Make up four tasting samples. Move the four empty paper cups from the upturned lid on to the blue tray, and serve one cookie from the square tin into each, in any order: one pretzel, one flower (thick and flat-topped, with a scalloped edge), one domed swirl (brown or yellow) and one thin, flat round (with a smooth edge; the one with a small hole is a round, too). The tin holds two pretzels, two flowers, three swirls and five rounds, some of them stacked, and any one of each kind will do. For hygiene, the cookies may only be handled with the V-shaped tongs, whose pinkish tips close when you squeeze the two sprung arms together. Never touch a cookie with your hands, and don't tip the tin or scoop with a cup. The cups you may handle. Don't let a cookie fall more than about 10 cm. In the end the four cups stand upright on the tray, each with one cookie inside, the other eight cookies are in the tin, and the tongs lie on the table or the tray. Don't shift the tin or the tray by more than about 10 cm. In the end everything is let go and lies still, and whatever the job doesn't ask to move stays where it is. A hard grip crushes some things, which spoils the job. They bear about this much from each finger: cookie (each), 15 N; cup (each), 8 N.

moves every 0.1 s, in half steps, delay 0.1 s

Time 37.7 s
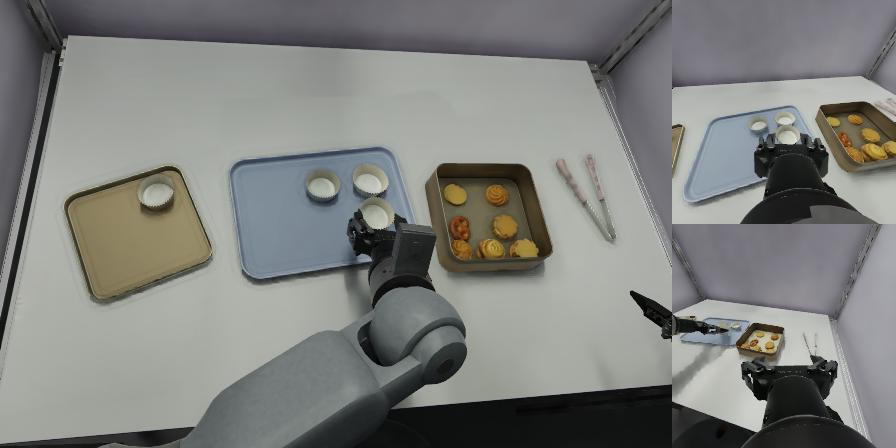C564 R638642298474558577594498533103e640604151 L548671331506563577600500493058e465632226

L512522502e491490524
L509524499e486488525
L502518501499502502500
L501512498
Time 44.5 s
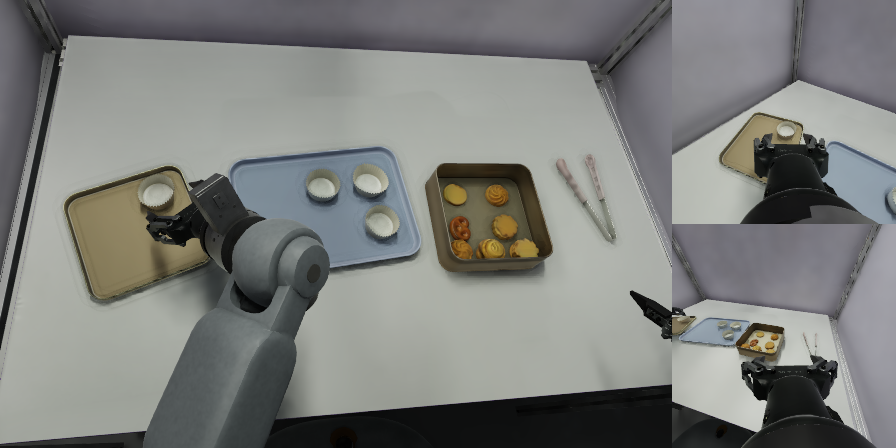C564 R638642298474558577594498533103e640604151 L463671334446563555571499570074e473637206

L460542532500500500495
L474528518
L482520513
L485520516
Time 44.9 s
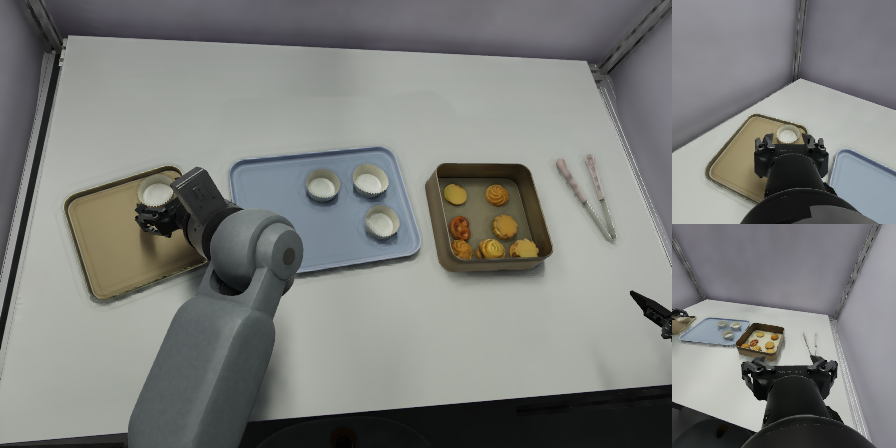C564 R638642298474558577594498533103e640604151 L458677338446563555571499571070e471636209

L488514510499500502495
L493506502499500502495
L497500501500500500495
L497500501500500500495
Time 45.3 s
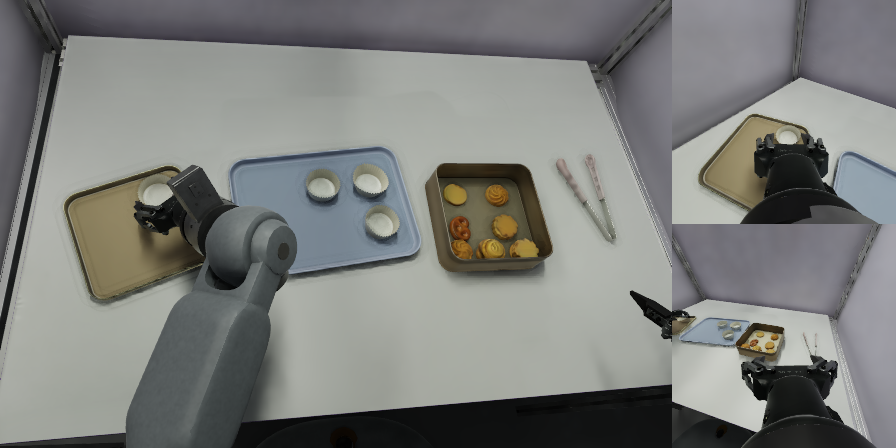C564 R638642298474558577594498533103e640604151 L456679340445563555571499571065e471636210

L498500499500500500495
L498500499499500502495
L498500499499500502495
L500500500500500500495
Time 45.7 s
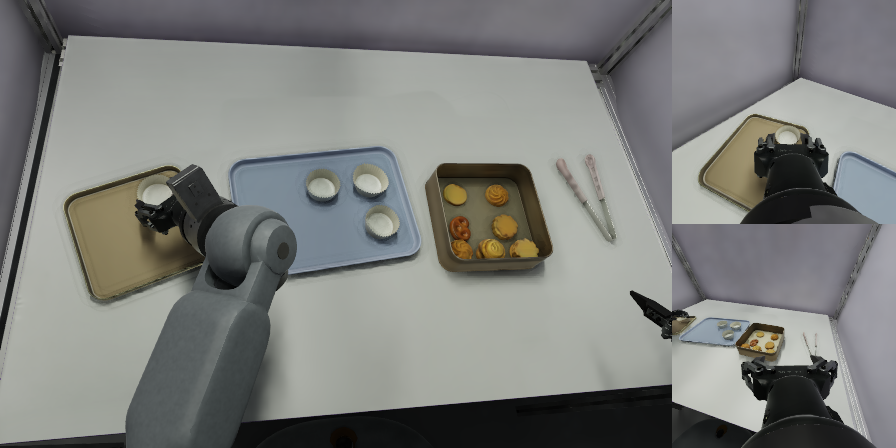C564 R638642298474558577594498533103e640604151 L456679340445563555571500571059e471636210

hold
hold
hold
L500480500500500500508
L500460500
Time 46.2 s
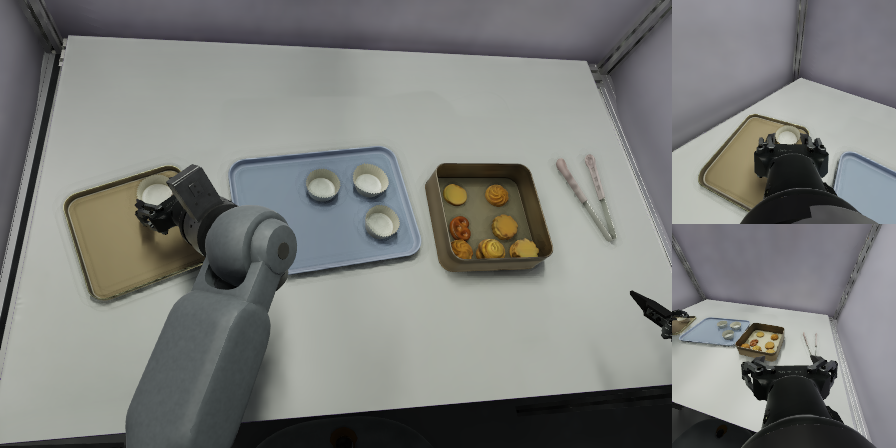C564 R638642298474558577594498533103e640604151 L456678339445563555571500571059e471636210

L499448504
L500452504
L499472502
L499488502
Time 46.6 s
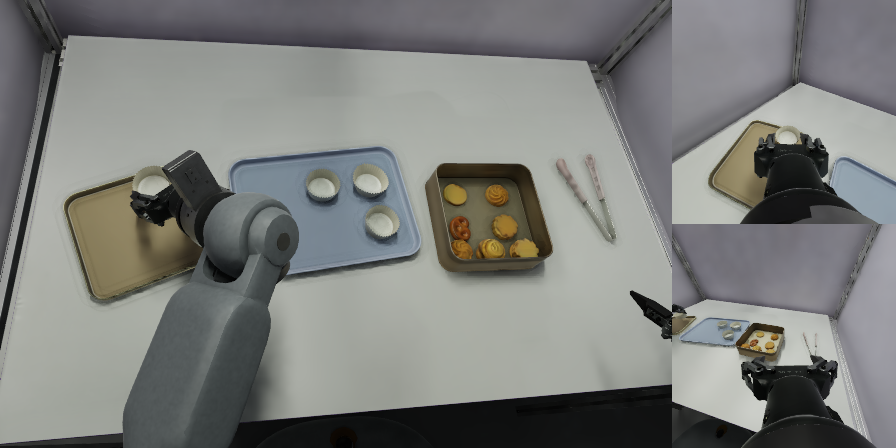C564 R638642298474558577594498533103e640604151 L456670340445563555571500571059e471636211

hold
hold
L520498497500506500500
L541500492500512500500
L562502489500516500500
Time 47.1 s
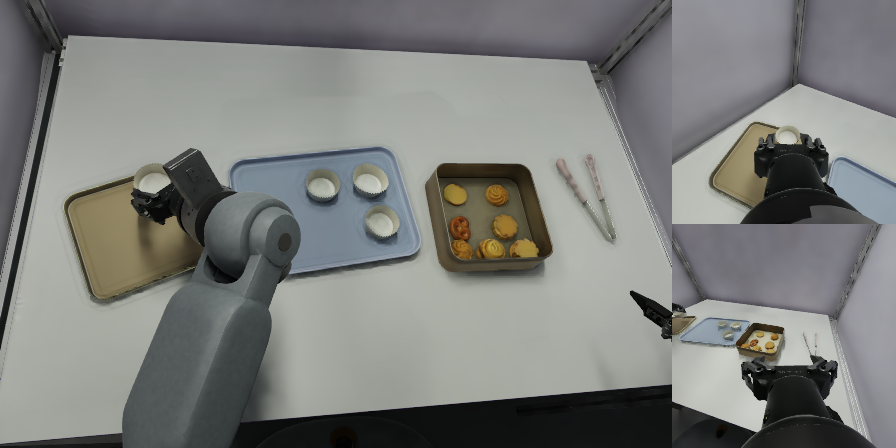C564 R638642298474558577594498533103e640604151 L459670339447563557573500568059e470636210

L568500489500518500500
L573498489500520500500
L571498488500520500500
L571498488500520500500
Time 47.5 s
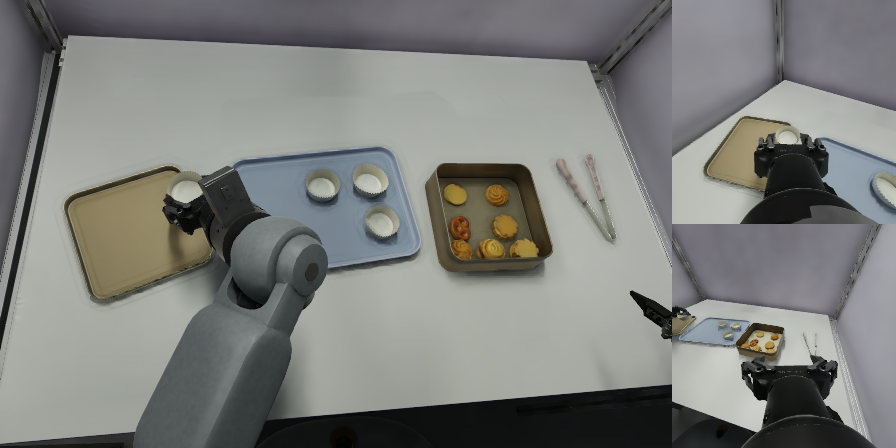C564 R638642298474558577594498533103e640604151 L473670337455563563581500558059e470636207

L571498488500518500500
L571500488500518500500
L573500489501520498500e482492497
L573500487501520498500e478490500
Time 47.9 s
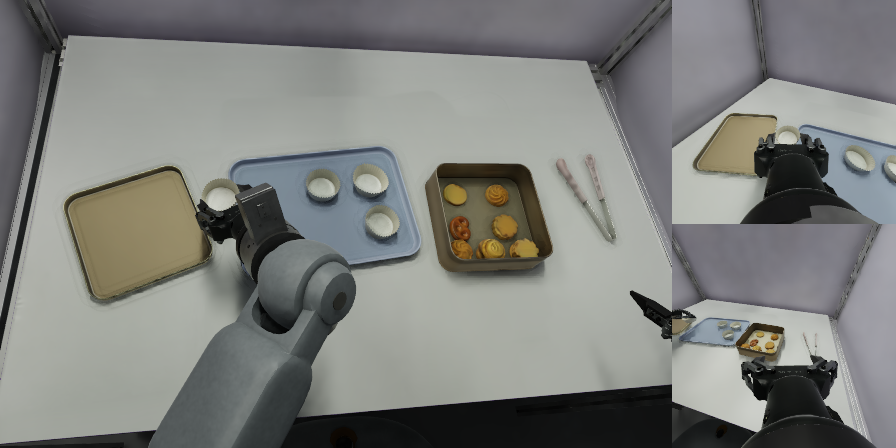C564 R638642298474558577594498533103e640604151 L487670335464563568588500547059e469635205

L571498488500520500500
L573498489500520500500
L570498490500518500500
L571500488500518500500
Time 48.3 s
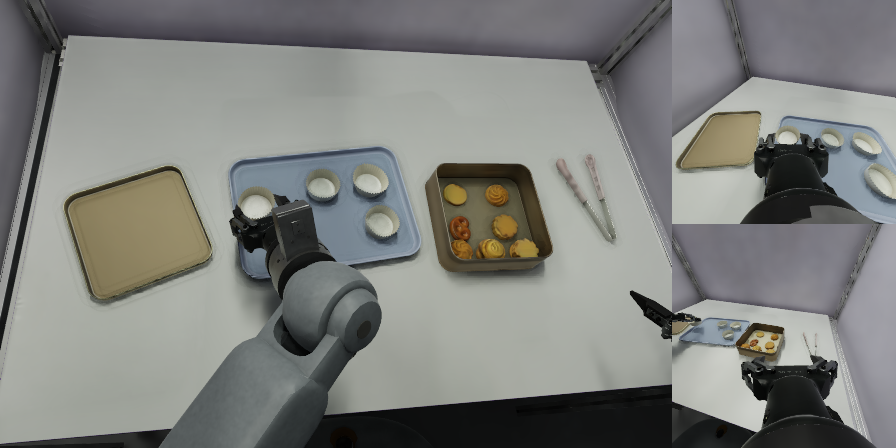C564 R638642298474558577594498533103e640604151 L499670333472563572593500537059e466634205

L573500487501520498500e486494514
L573498489501520498500e482492519
L568496489500518500500
L573498489500518500500
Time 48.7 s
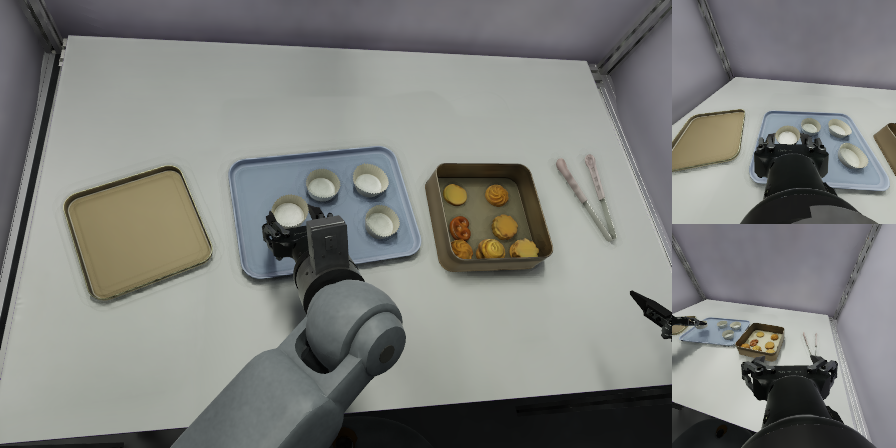C564 R638642298474558577594498533103e640604151 L514670330482564575597500523059e464633207

L568498489500518500500
L543498493501512498500e485492522
L536504496503510499500e478490524
L531512497502510501500
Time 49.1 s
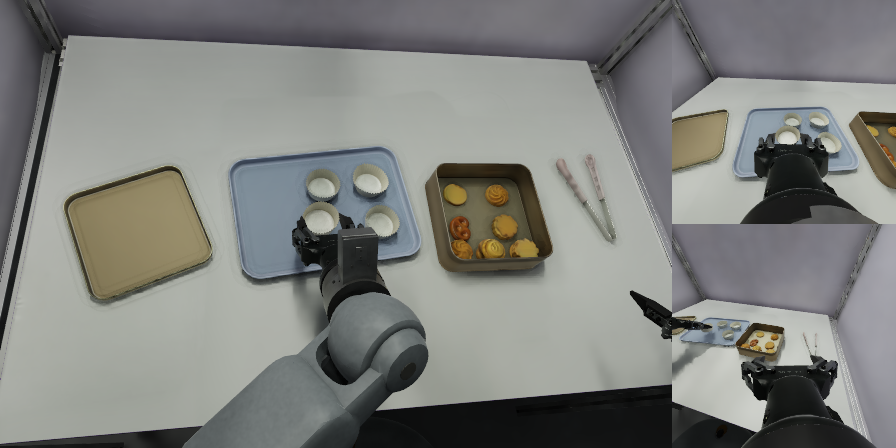C564 R638642298474558577594498533103e640604151 L524670328490563577599500514059e464633209

L533516493500510500500
L516518497
L509520499e488494519
L509520499e488492521
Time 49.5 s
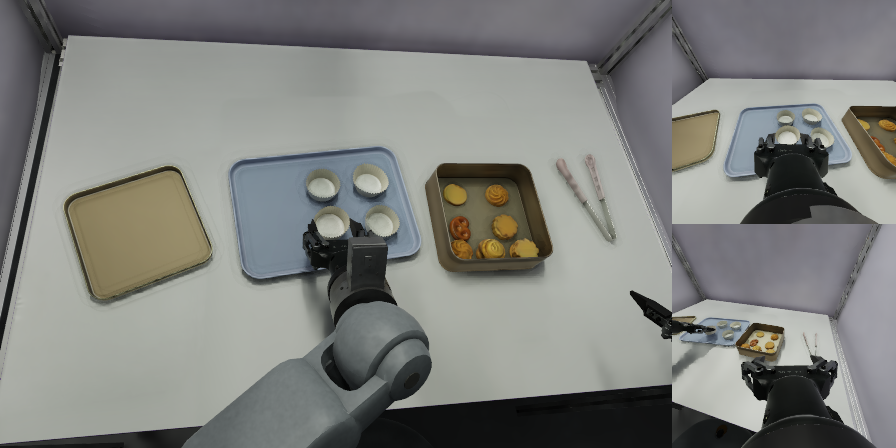C564 R638642298474558577594498533103e640604151 L529673327493563577600499509059e462632211

L504516500
L504510500
L503510499
L502510501
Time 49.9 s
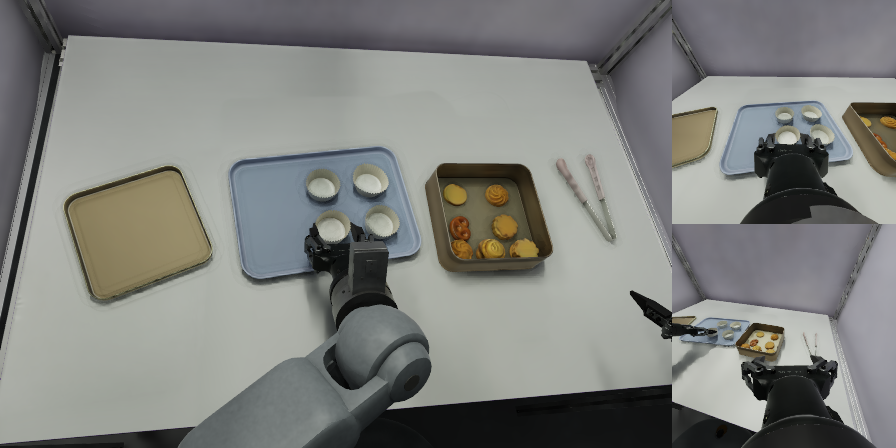C564 R638642298474558577594498533103e640604151 L529675327493563577600500509059e461631213

L503514499e492496510
L503514499e491494512
L500510500
L500504500499502502516
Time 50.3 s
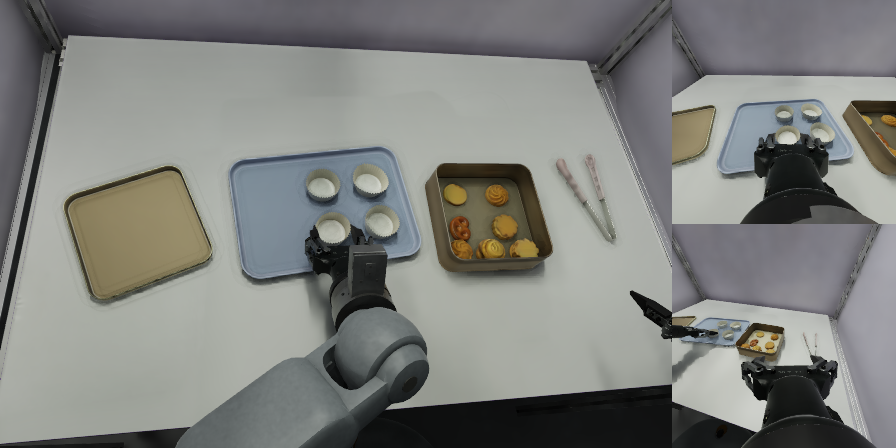C564 R638642298474558577594498533103e640604151 L529678327493563577600499509059e460631214

L502502501500502500516
L502500501500500500512
hold
hold
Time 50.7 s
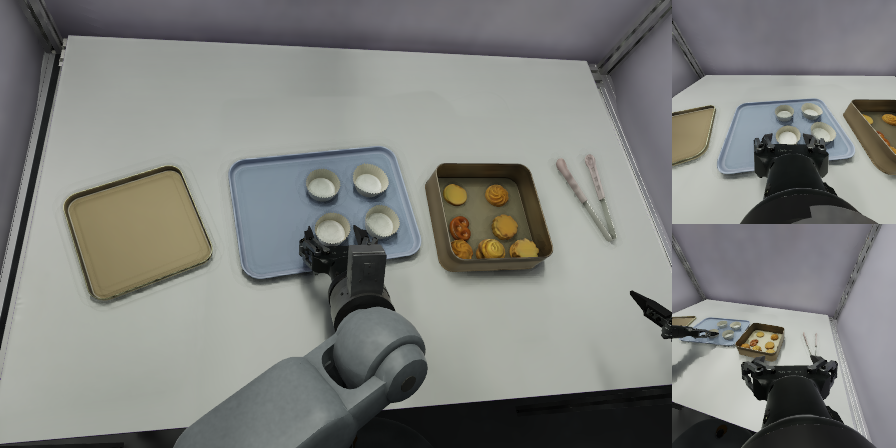C564 R638642298474558577594498533103e640604151 L529678327493563577600500509074e460631215

hold
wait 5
R482512508494502498500 L500478494500498500500
R464524516489502496500 L500456489500496500500
R440524524488502498500e577490533 L495438485503492499500
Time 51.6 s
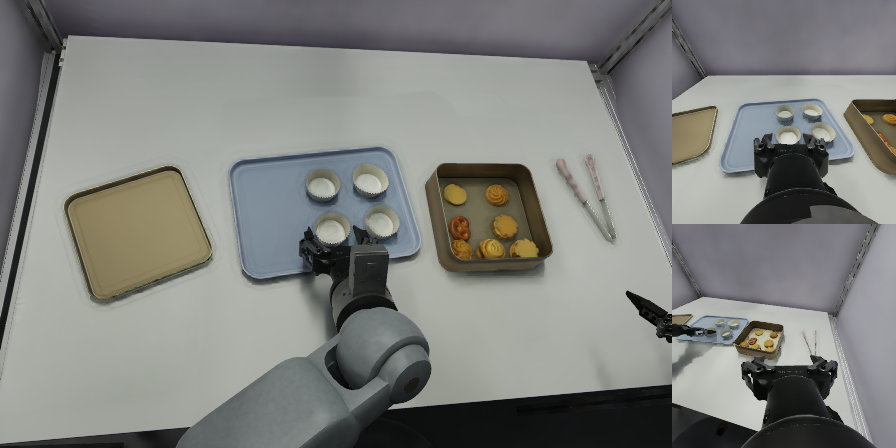C564 R635645299477562575595498532103e647603155 L529674326492563577599501510074e460631214

R434526526486502497500e665430556 L483434483503490499500
R425536517477500493495 L462450481503492497500
R426540510471500491495 L444464485503492497500
R436524499464500488493e686394720 L429478484502490501500e468482460
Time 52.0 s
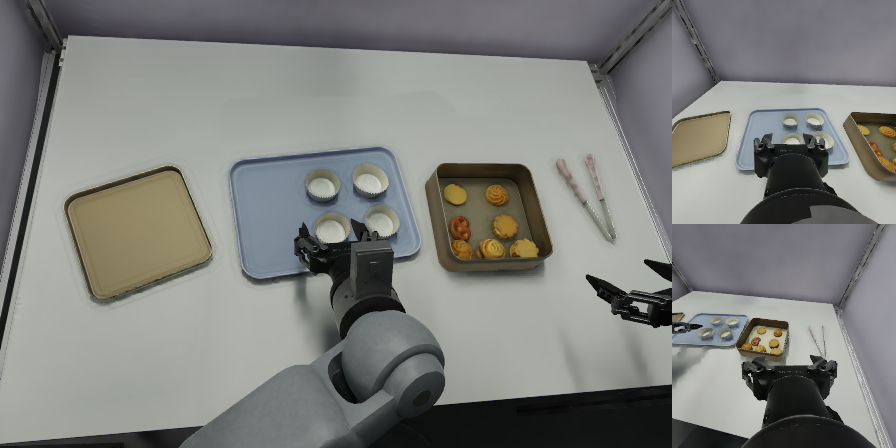C564 R624650305481570569597500526099e673592173 L522665323487562577599500517074e458630211

R452508492458500486500e646392741 L430480486502490501500e471482457
R480484484457498484495e604374721 L428484486502492501500
R506468479455498483500e570350693 L428484488503492499500
R529448475460498483500e539348639 L430482486503492499500
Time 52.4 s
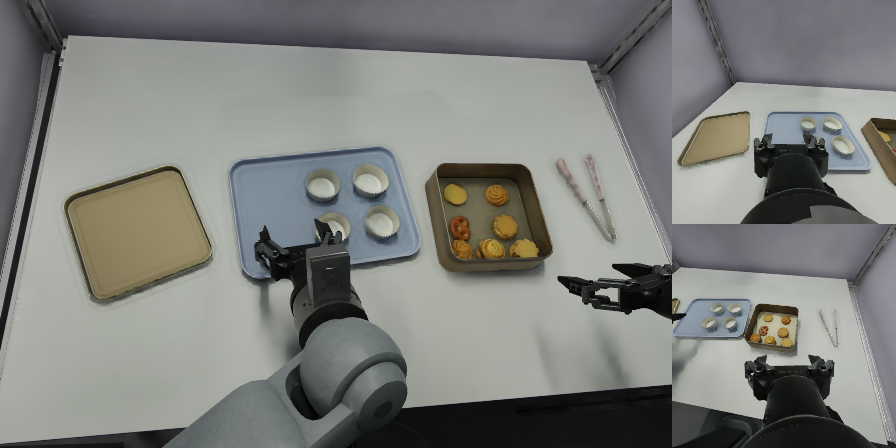C564 R617650301485588546597503525094e695573206 L507661320482561577597500523074e451625204

R542440475463502480500e516354611 L430482486502492501500
R526460493482500485500 L459488491e485486471
R508486507498498493500 L486494497e503500482
hold
